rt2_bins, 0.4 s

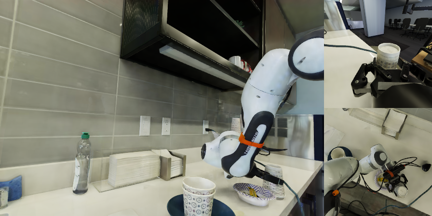R 439 -327 70, -55 -77 -31, -81 58 -1, 73. Camera 232 527 295, 76 -65 8, -65 -75 6

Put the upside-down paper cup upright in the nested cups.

0 134 177 164 190 113 132 31
